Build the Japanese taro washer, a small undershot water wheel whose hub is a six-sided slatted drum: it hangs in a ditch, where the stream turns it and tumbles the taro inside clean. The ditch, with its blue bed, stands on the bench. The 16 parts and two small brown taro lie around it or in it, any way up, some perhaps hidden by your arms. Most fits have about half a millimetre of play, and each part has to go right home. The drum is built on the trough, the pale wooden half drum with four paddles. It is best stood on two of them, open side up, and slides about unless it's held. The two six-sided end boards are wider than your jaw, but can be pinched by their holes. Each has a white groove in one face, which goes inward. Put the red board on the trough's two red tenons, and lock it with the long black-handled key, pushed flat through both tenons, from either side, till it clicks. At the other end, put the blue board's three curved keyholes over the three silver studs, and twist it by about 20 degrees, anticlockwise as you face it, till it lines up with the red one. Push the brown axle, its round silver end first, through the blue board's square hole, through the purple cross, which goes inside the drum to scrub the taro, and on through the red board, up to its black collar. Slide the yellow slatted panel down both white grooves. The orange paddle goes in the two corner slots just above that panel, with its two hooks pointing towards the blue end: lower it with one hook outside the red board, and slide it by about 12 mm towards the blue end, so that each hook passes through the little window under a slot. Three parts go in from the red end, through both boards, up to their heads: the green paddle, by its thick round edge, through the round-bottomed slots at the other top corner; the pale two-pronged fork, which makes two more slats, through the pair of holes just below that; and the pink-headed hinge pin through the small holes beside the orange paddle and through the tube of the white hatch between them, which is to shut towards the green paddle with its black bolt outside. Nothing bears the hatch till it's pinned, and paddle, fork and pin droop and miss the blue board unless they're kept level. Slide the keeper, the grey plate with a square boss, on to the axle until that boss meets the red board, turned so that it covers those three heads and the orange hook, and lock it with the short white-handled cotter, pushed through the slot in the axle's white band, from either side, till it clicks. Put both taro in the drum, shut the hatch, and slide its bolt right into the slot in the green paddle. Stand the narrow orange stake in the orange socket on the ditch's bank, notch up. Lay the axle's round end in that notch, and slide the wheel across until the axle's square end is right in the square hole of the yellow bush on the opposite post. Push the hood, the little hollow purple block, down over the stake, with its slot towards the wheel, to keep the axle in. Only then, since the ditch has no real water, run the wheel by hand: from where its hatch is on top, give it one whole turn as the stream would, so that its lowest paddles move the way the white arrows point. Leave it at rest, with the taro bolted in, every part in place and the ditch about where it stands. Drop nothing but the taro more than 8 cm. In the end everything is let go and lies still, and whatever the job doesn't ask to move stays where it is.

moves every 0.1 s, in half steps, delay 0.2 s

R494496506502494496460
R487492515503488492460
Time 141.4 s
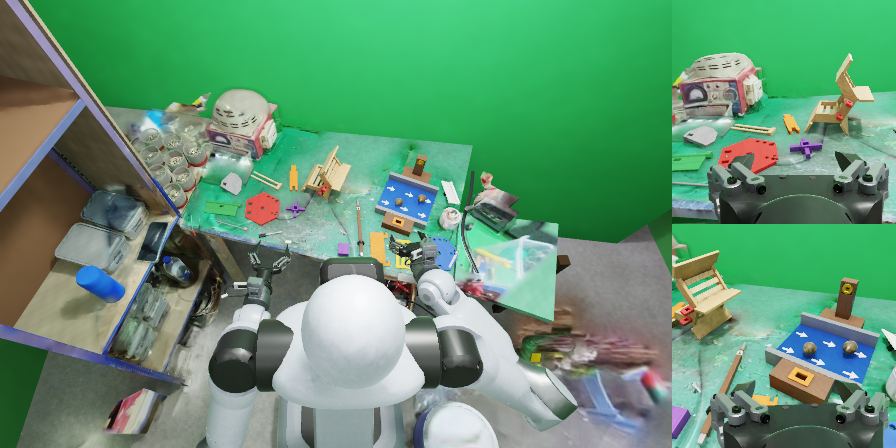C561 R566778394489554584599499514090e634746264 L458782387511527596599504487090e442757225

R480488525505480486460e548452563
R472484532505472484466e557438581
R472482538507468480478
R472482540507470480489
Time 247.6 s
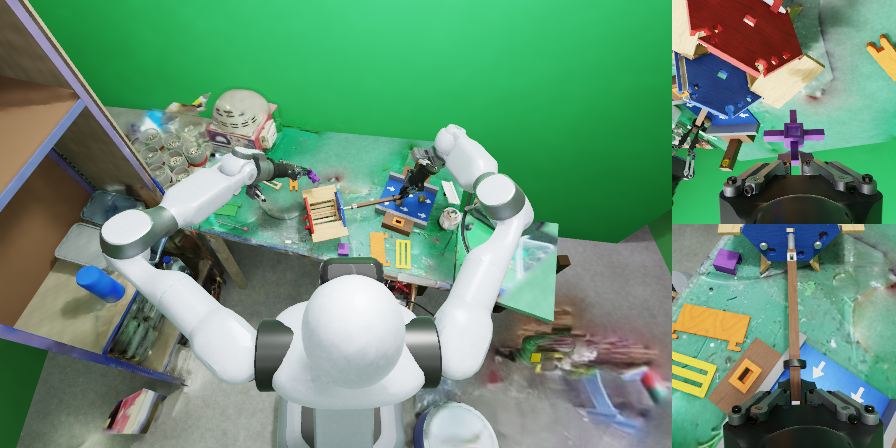C561 R566791434459591491478499597012e607684360 L491762441563564543433517572009e395686337

L545494447511536509492
L547494445510536507492e506496506
L545494445510536507492e506498508
L545494447508536507492
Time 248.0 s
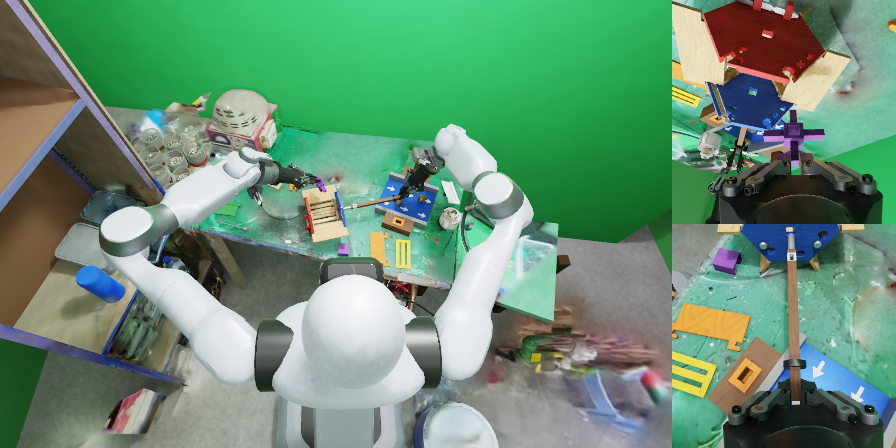C561 R566791434460591491477499597012e606683361 L497761431568565533451508587009e396683337

L537498456506528506492
L528502466506522506492
L516534475504514504492
L515554485502510502492
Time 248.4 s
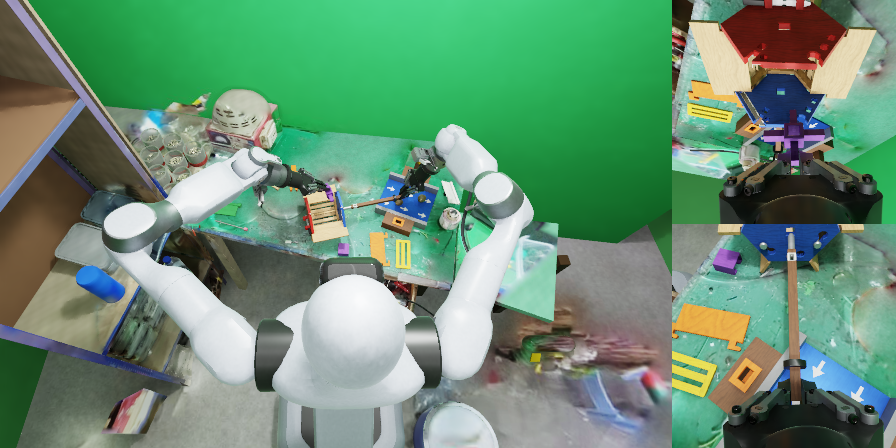C561 R566791434460591491477499597012e606683361 L505760421571568521472499596009e398683340

Re490492503 L507574490
Re490492505 L506568498
L502546500
L504538500e504526508
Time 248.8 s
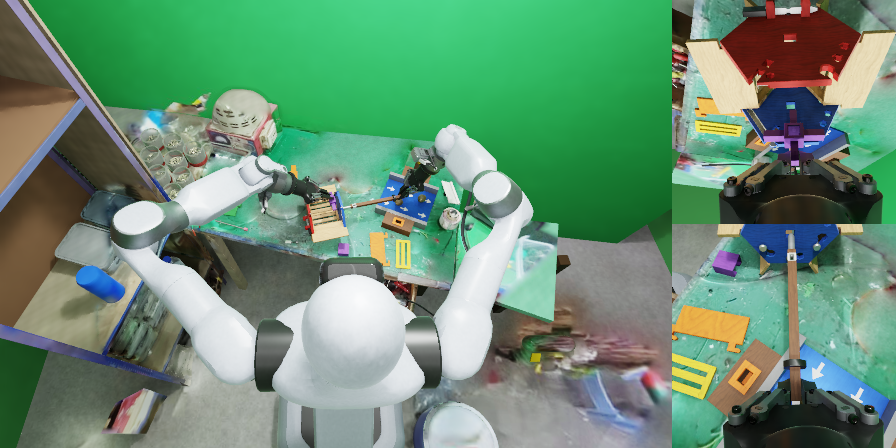C561 R566791434459591491477499597012e605682361 L507769420571568519477497597009e400685342

L506536504e506526508
L508536501
L506524502
L504520502
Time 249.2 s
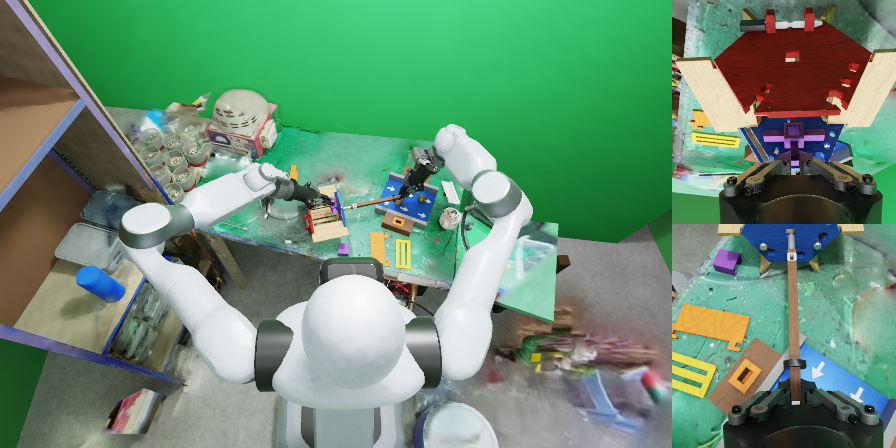C561 R566791434460591491477499597012e605682361 L509778420571568518477498597009e401690344

L504520502
L504520500
L502520500
L502520500
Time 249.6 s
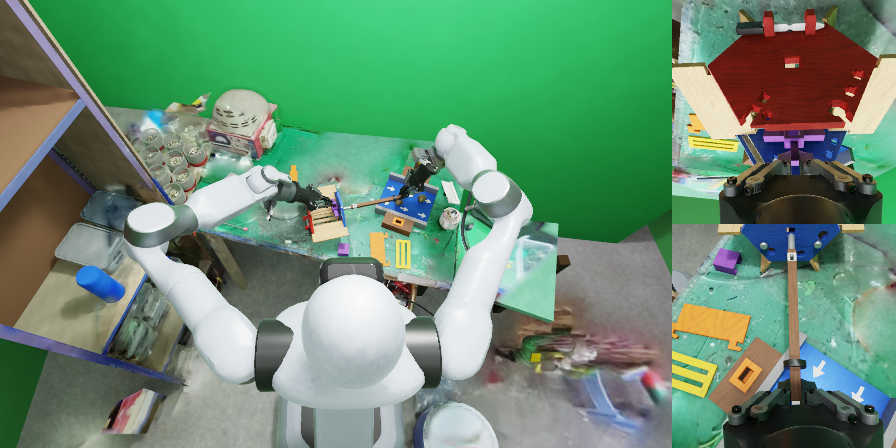C561 R566791434460591491477499597012e605682361 L509780420571568518477498597009e402691345

Re490492503 L502518500
Re490492503 L502512500
L500506500
L500504500
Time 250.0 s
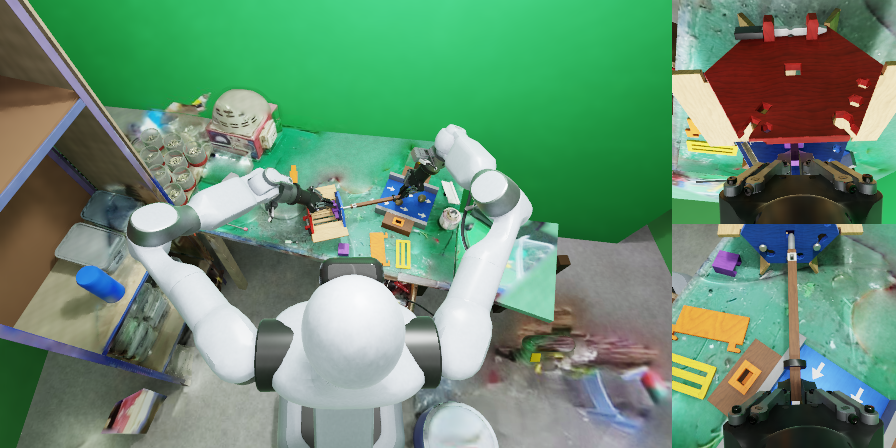C561 R566791434459591491477499597012e604681361 L510783420571568518477498597009e403692346

L500504500
L500504500
L500504500
L500504498
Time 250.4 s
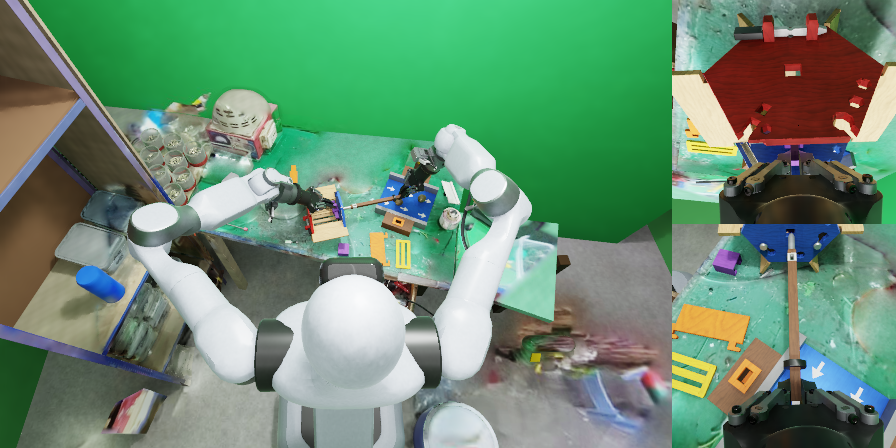C561 R566791434460591491477499597012e604681362 L510783420571568518477498597009e403693346

hold
hold
hold
hold
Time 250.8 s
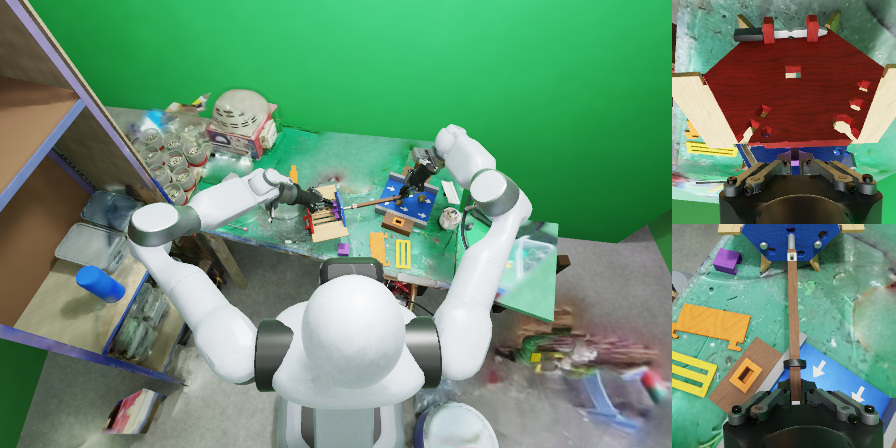C561 R566791434460591491477499597012e604681362 L510784420571568518477498597009e403693346

R492502499
R486502499498498500490 L500502500498500504492
R482502495 L500502500496502506492
R484502495
R480502493 L498498504498500504492
R474500494 L498502500496500506492
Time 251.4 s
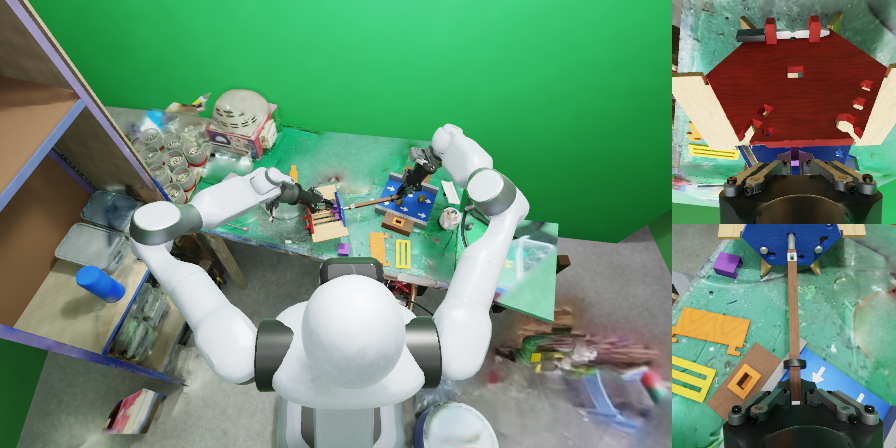C561 R564791434460591490477500597012e602681362 L510784420570570517478499597009e404692347

R471500492
R473500492
R478500495
R480500495
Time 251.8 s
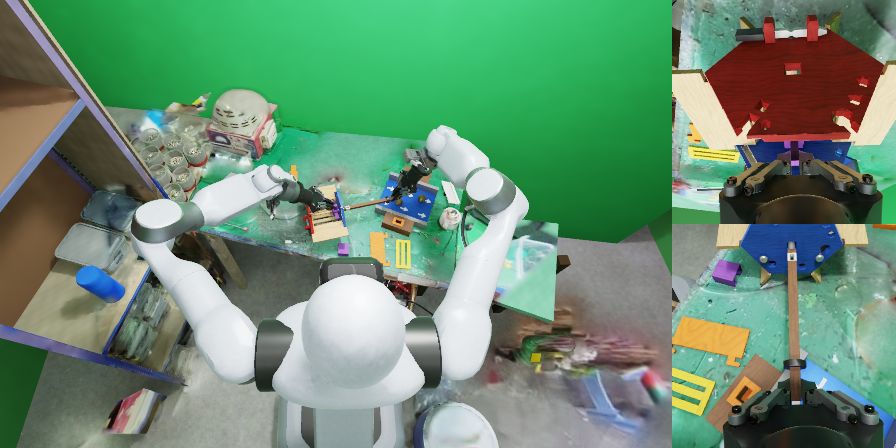C561 R559791433460591490477500597012e602680362 L510784420568572516478499598009e405691347

R482498495
R482498495
R486500497
R488500497
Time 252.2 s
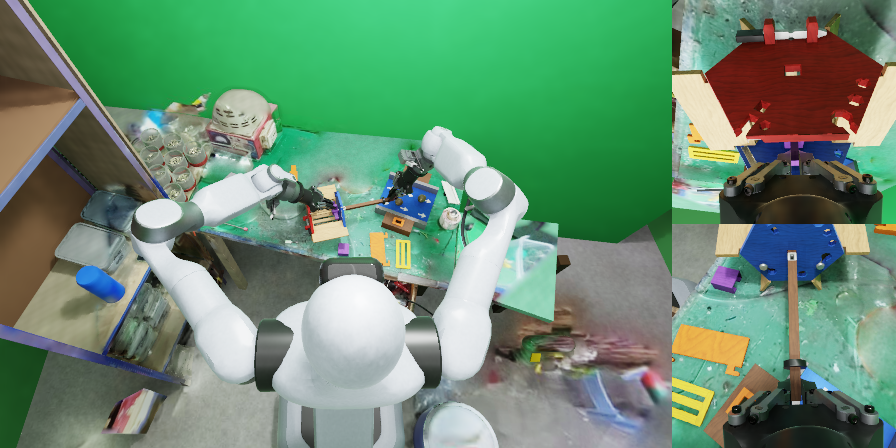C561 R555791432460591490477500597012e601679363 L510784420568572516478499598009e405691347

R486500497
R488498497
R486498497
R486500497
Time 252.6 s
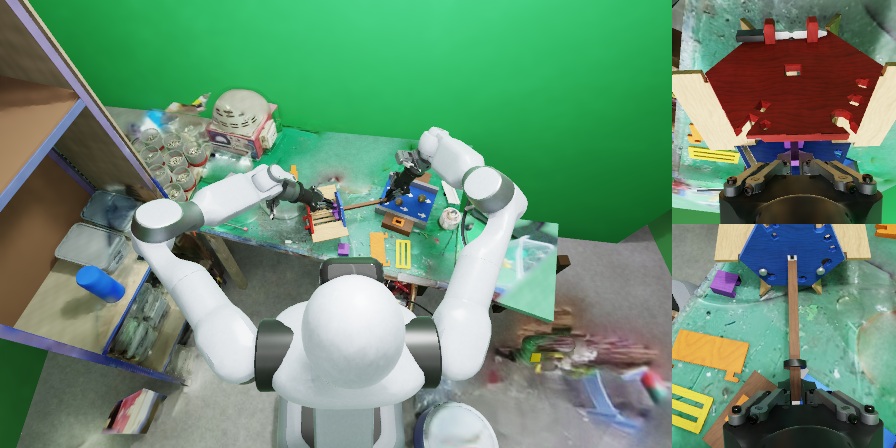C561 R553791431460591490477500597012e600678363 L510784420568572516478500598009e405691348

R486500497
R494498498
hold
hold
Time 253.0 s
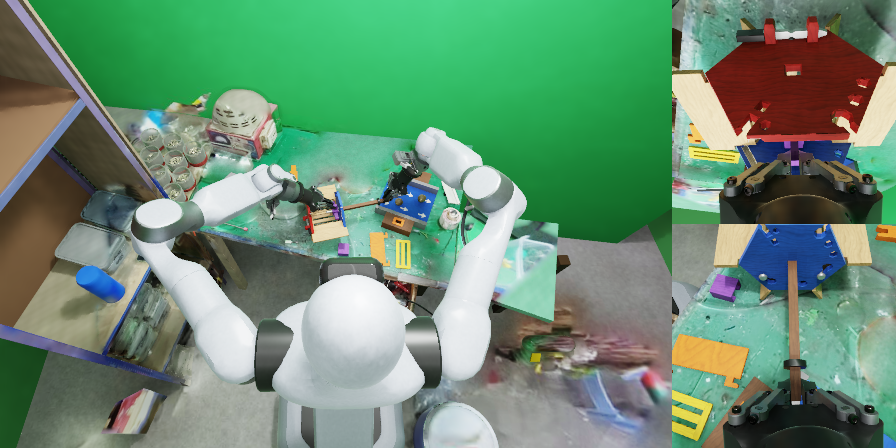C561 R552791431460591490477500597012e600678363 L510784420568572516478500598009e405691348

hold
L500500500500500500514
L500500500500500500512
L500500500500500500509
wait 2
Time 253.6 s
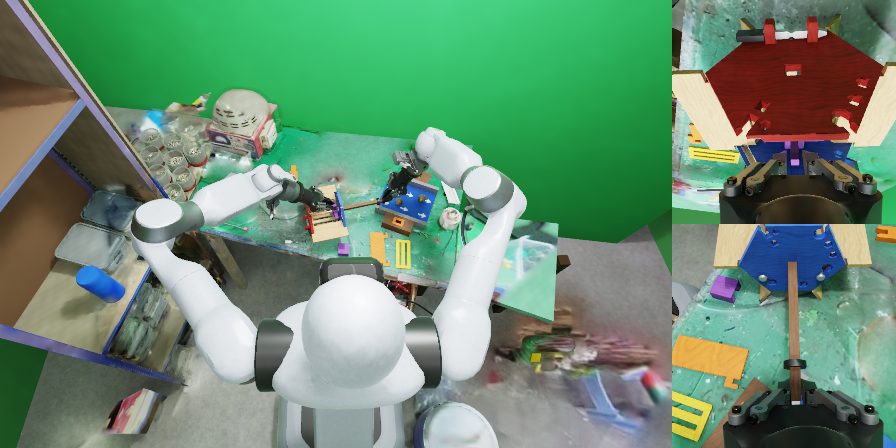C561 R551791431460591490477500597012e600678363 L510784420568572516478500598019e405691347

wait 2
L488488497
L478476495
L461456492502498500500
L455444489502496502500
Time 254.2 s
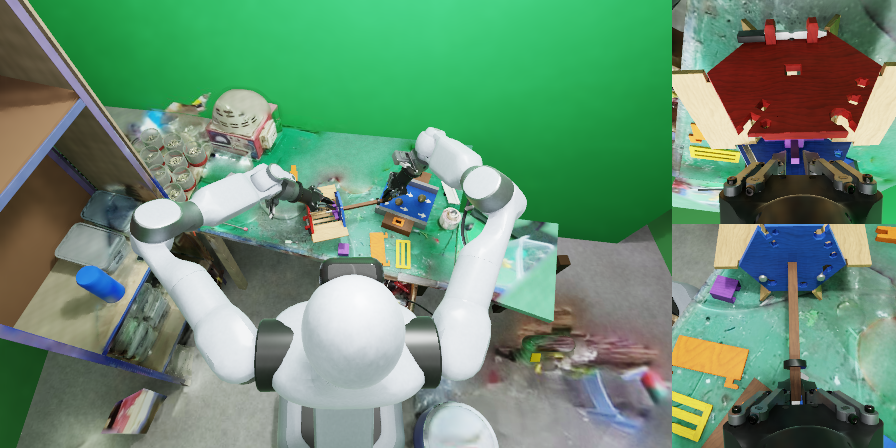C561 R551791431460591490477500597012e600678363 L508782420568572516478500597019e403689345

L459436489506492504500
L469436488512490505500
L461454482514490505500
L451472479512490505500
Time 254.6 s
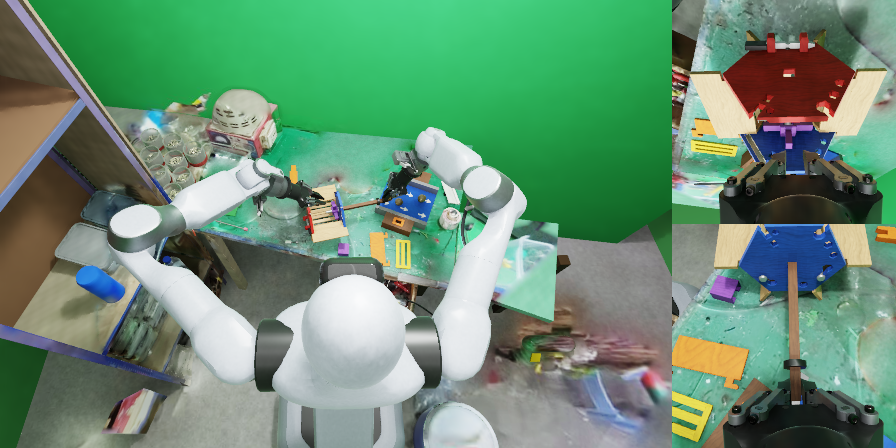C561 R551791431460591490477500597012e600678363 L500772419565573522473496596019e397685338

L436492478512488507500
L434500476514488507500
L459504479508492505500e469516450
L471520484506492504500e480520465
